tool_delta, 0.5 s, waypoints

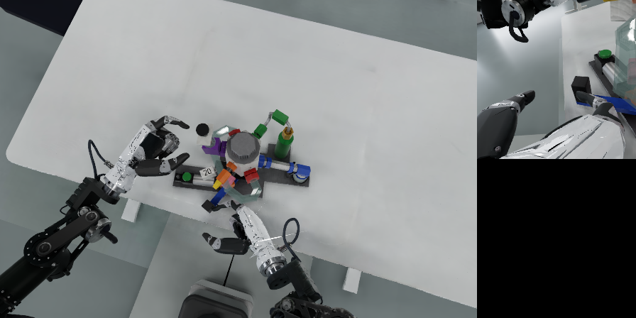R -71 703 62, -93 34 16, 26 28 92, 52, tips -1 93 197, -1 173 206, -11 117 143, -31 122 144, -48 129 144. L -110 564 196, 90 -44 1, -3 -4 100, 46, tips 26 95 198, 28 169 208, 31 119 145, 50 121 142, 66 128 140. Camera 760, -2 96 27, 100 2 0

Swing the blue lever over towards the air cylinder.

R504501508500500500503t500500500 L500500500500500500506t500501500i500499500r500500500
